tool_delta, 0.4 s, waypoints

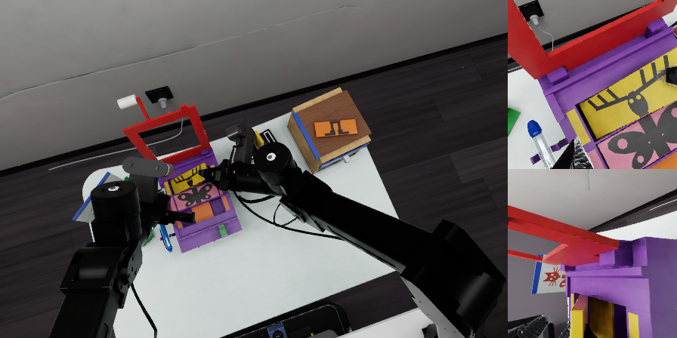R -94 664 146, -91 37 18, 40 91 13, 6. L -180 652 101, 8 82 56, 99 0 -15, 0. Camera 807, 1 97 23, 100 -1 0

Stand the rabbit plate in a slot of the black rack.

R539473432493503492494 L504499491499501501500
